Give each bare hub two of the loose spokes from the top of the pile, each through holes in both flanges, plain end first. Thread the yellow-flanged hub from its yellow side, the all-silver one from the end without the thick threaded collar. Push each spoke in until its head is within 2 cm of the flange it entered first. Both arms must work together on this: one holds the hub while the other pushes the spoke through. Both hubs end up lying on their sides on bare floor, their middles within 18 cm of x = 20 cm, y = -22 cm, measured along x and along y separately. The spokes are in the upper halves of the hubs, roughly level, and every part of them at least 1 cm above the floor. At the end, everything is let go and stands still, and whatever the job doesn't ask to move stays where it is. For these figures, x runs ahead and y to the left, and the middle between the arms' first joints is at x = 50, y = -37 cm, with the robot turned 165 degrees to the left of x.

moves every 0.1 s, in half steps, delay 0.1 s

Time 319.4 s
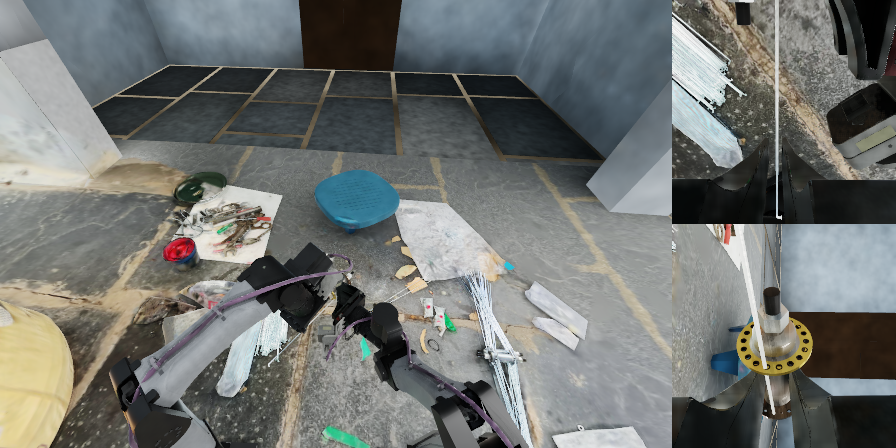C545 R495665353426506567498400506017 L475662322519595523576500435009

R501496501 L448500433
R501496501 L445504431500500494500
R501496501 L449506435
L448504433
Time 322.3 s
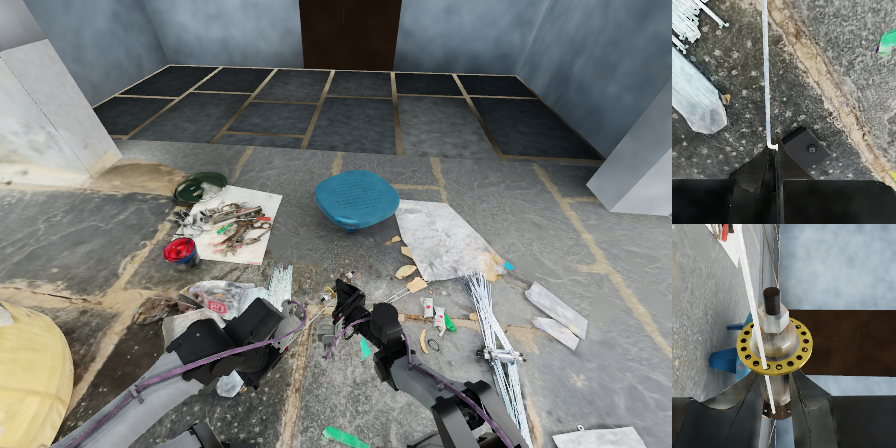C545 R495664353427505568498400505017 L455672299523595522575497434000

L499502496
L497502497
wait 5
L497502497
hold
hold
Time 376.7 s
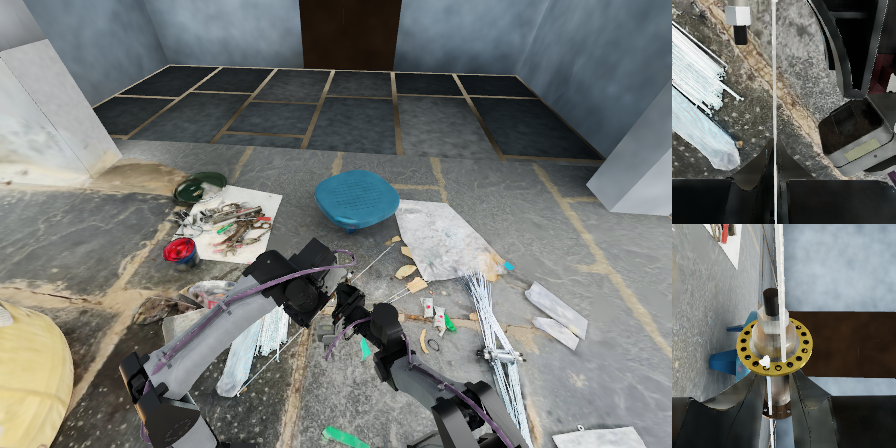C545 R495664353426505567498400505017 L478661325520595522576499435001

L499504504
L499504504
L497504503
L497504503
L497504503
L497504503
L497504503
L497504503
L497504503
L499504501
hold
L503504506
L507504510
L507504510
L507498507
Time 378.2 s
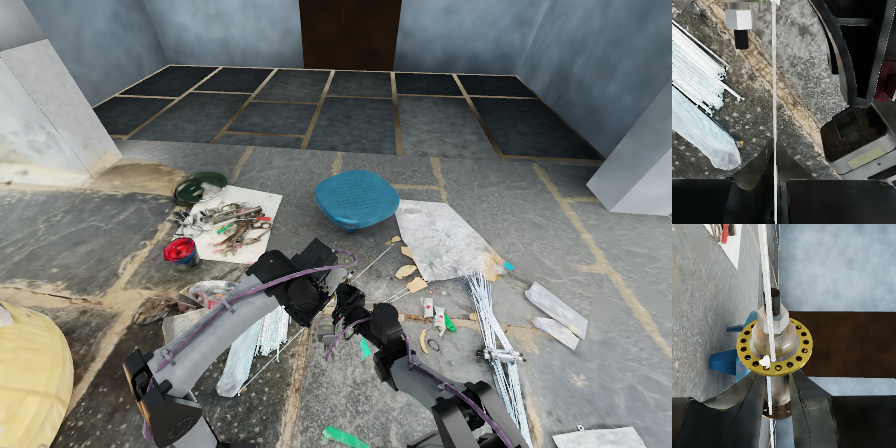C545 R495664353426505567498400505017 L479662326519596521576499435001

L504494504
L504494504
L504494504
L504494504
L504494504
L504494504
L504494504
L503496503
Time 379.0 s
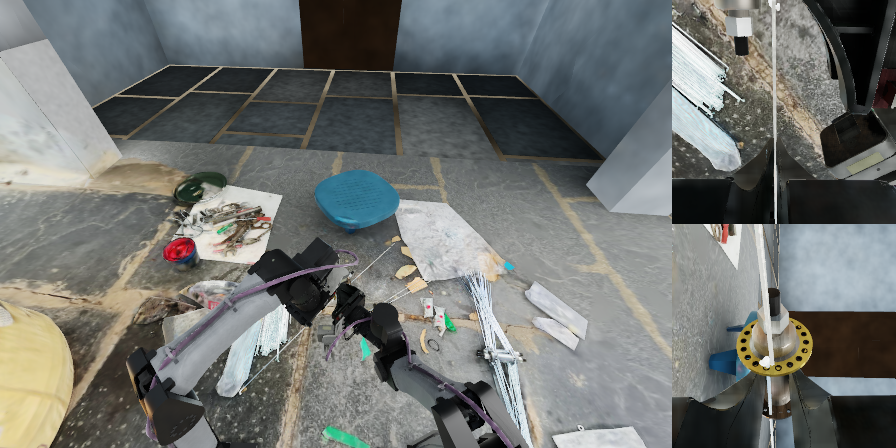C545 R495664353426505567498400505017 L479662326519596522576499435001

hold
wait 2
L503500506
L507500510
L507500510
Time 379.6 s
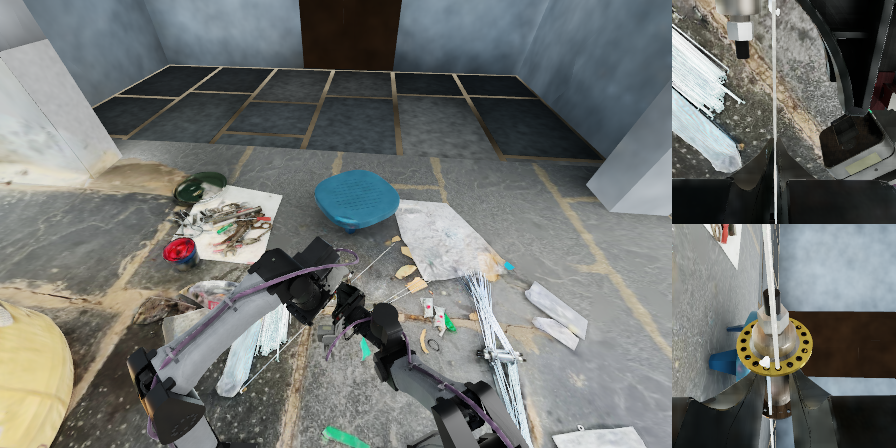C545 R495664353426505567498400505017 L480662327520596522576499435001

L504500504
hold
R497500497
R494500497
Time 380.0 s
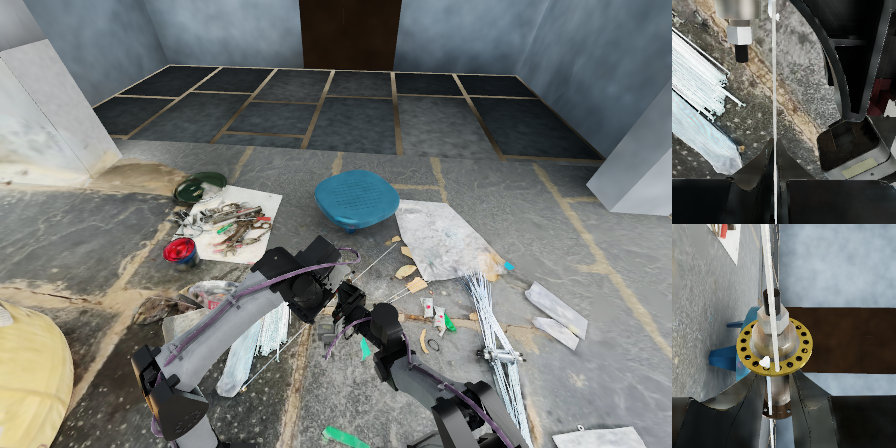C545 R496664354428505569498400505017 L480662328520596522576500435001

R494500497
R497500497
R497500497
R497500497
R497500497
R494500497
R494500497
R497500497
R497500497
R497500497
R496500499
R496500499
R497500497
R497500497
R496500499
R496500499
R497500497
R496500499
R496500499
R496500499
R496500499
R496500499 L497500497501500501500
R496500499 L496500496
R496500499 L493500496
R497500497 L492500497
R497500497 L492500497
R496500499 L493500496
L493500496
L493500496
L492500497
L492500497
L492500497
L493500496
L493500496
L493500496
L493500496
L493500496
R504500504 L492502494
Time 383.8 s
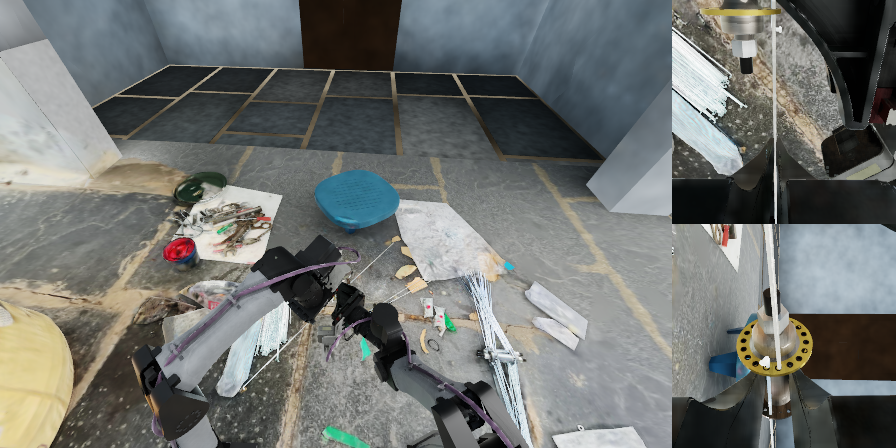C545 R494664352425505566498400505017 L480662328519595523576500435001

R511500509500508500490 L494500494
R513500510500508500490 L497500494
R513500510500508500490 L499500496
R513500510500508500490 L499500496
R513500510500508500490 L497500497
R513500510500508500490 L497500497
R511500509500508500490 L499500496
R511500509500508500490 L499500496
R510500507500506500490 L499500496
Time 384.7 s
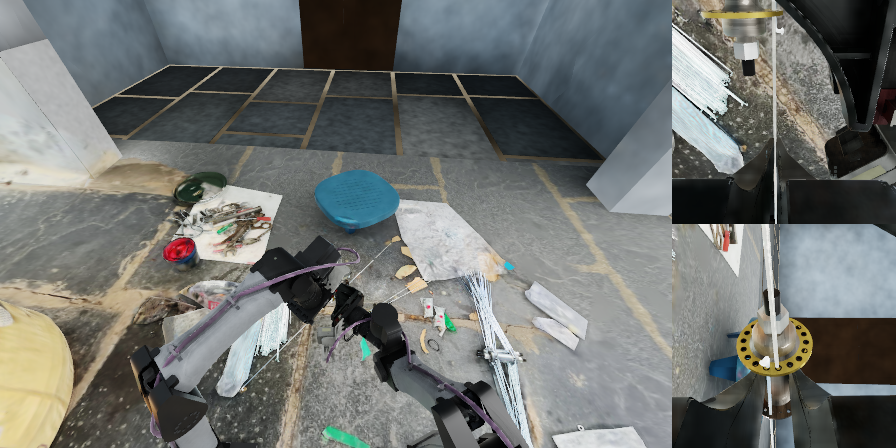C545 R494664352424505565498400505017 L480662328519595523576501435001

R508500506 L499500496
R508500506 L499500496
R507500504 L497500497
R507500504 L508498509
R508500506 L517498517
R508500506 L524498524
R507500504 L524500524
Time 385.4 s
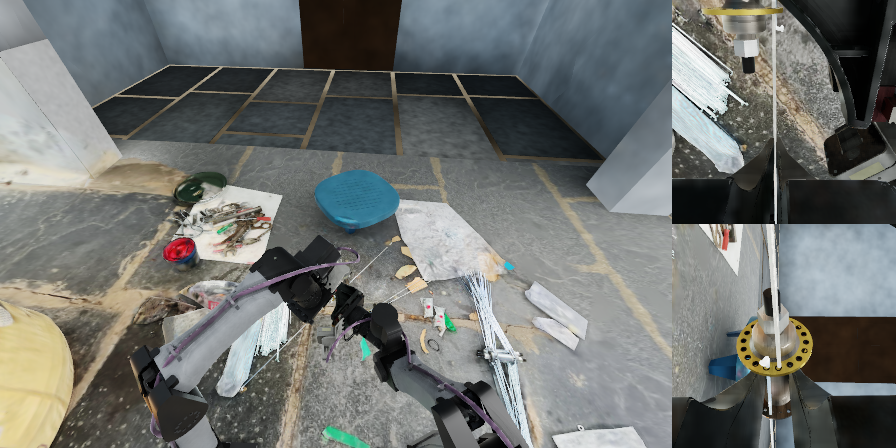C545 R494664352425505565498400505017 L480661328519595523576501435001

R507502504 L524502524
R507502504 L523502523
R508502506 L524502524
R508502506 L523502523
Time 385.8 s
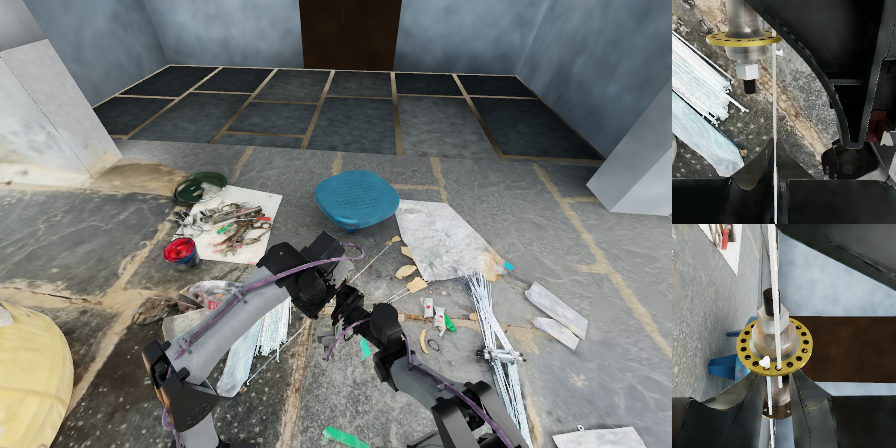C545 R494664352425504566498400505017 L482661331519595523576501435001

R507502504 L523502523
R507502504 L523502523
R507502504 L520502520
R507502504 L514502514
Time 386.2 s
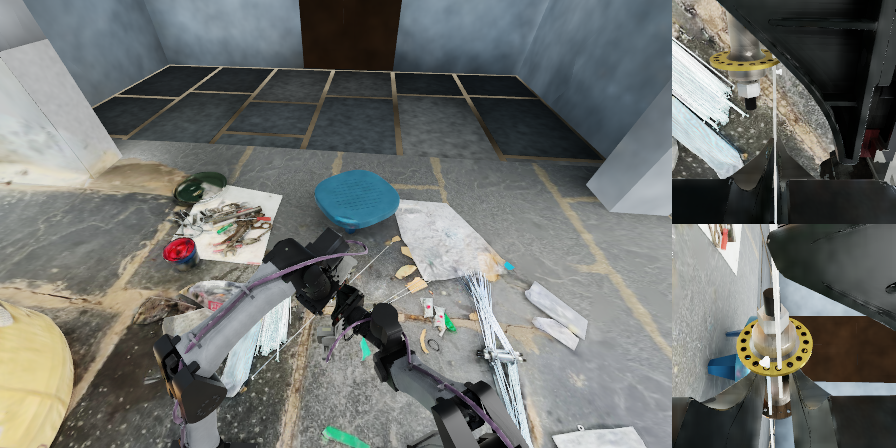C545 R494664352425504566498400505017 L484661333519595523576501435001

R506504503 L513502510
R507502504 L513504510
R504502504 L511504511
R504504504 L510504510
R506502503 L510504510
R507504504 L511504509
R507502504 L510504510
R506502503 L511504511
R504502504 L511504511
R504502504 L511504509
R506502503 L511504509
R506502503 L510504510
R507502504 L510504510
R506504503 L510504510
R504502504 L511504509
R504504504 L511504509
R506504503 L510504510
R506502503 L510504510
R506504503 L510504510
R504502504 L510504510
R506502503 L510504510
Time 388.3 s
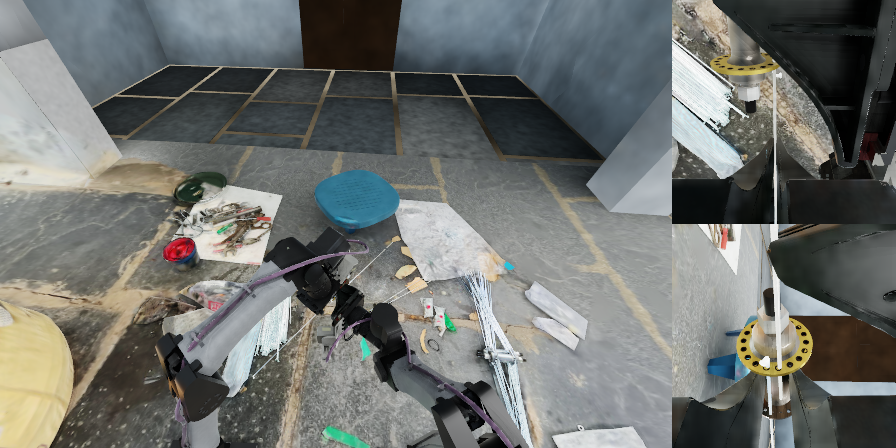C545 R494664352425504566498400505017 L485661334519595523576501435001

R506502503 L510504507
R504502504 L507504504
R504502504 L504502501
R506502503
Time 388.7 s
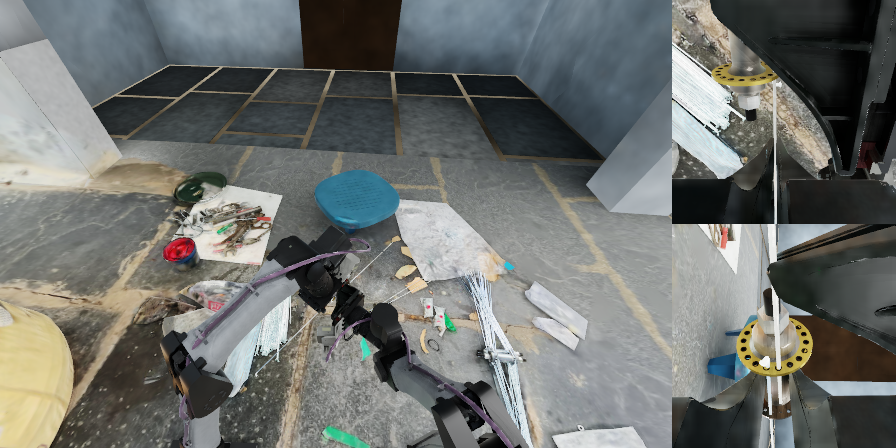C545 R494664352425504566498400505017 L486661335519595523576501435001

R506502503
R504504504
R504504504 L504502504
R504502504 L508502509499500501500
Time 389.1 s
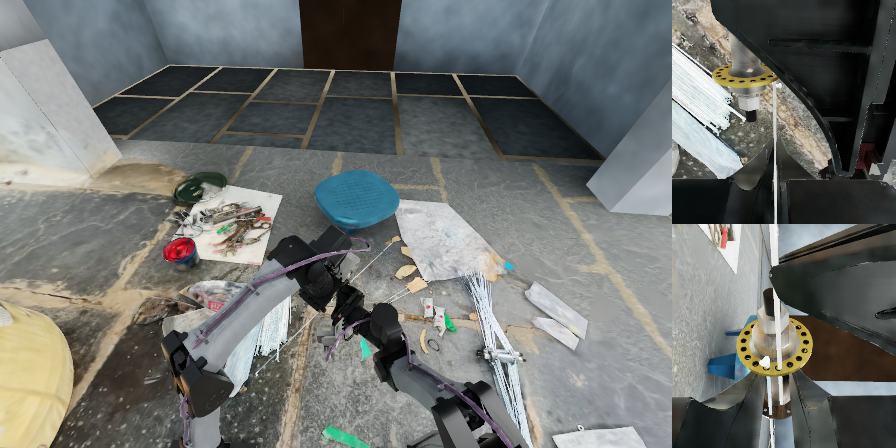C545 R494664352425504566498400505017 L486661335519595523576501435001

R504504504 L513502513
R504504504 L513502513
R503504503 L511502511
R504504504 L507502507
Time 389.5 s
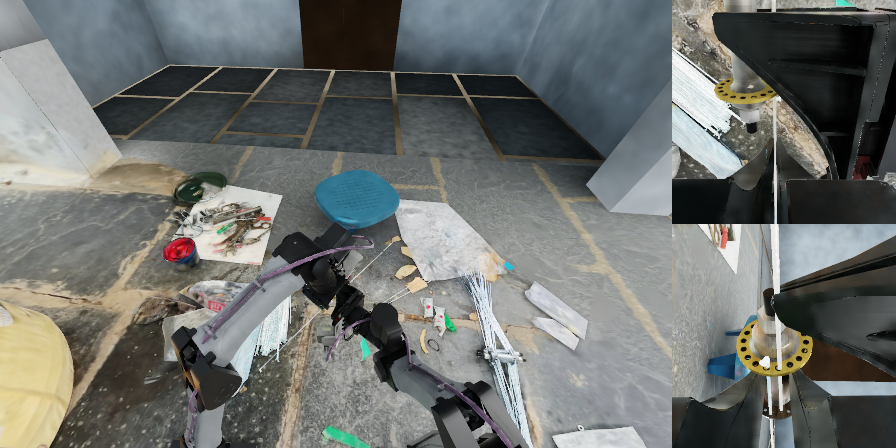C545 R494664352425504566498400505017 L488661337519596523576501435001

R506504503 L503502503
R506502503
R504504504
R504504504
R504504504
R503502503
R503504503
R504502504
R506502503
R503502503
R503502503
R503502503
R503502503
R501502501
R503502503
R503502503
R503502503
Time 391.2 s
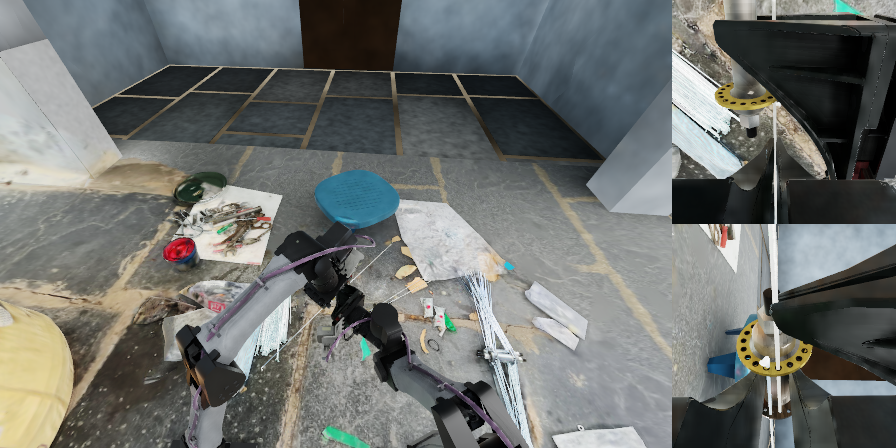C545 R494664353425504566498400505017 L488661337518596523576501435001

hold
hold
L503500503
L503500506500498500500
L503500506
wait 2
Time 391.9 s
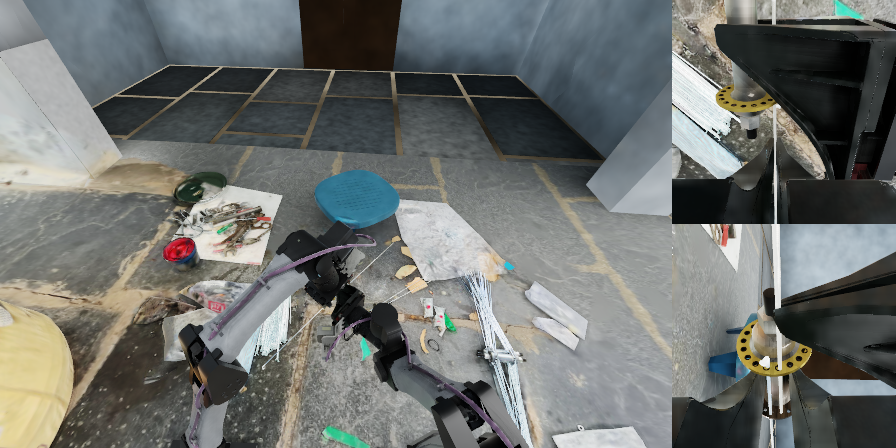C545 R494664353426505567498400505017 L489661338518596522576501435001

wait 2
L500500500
L501502501
L503502503
L504502504
L506500506
L506500506
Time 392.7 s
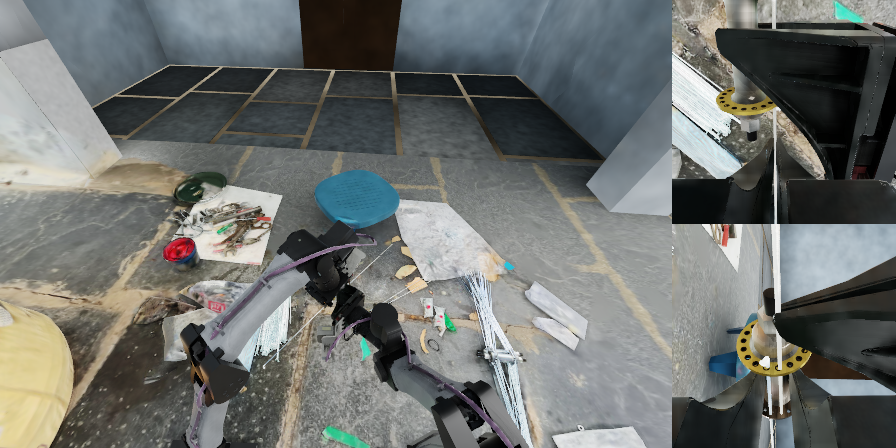C545 R494664353426505567498400505017 L489662338518596523576501435001

L504500504
hold
hold
hold
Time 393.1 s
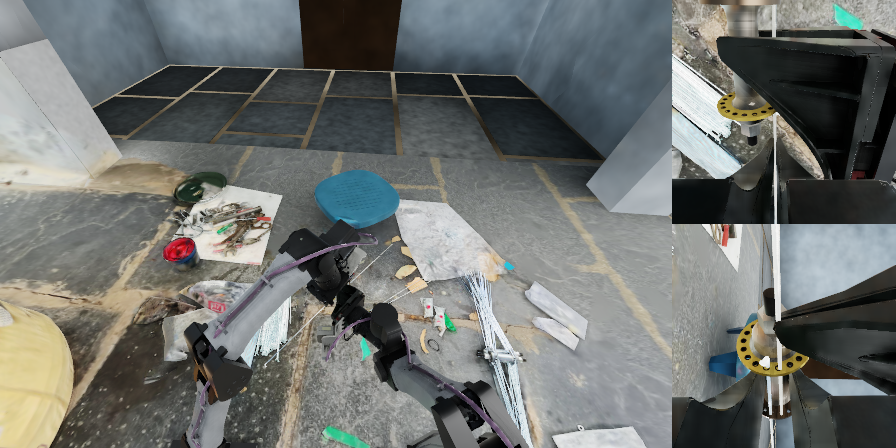C545 R494664353426505567498400505017 L490662339518596523576501435001

L508500509
L514500517
L514502514
L507502507
hold
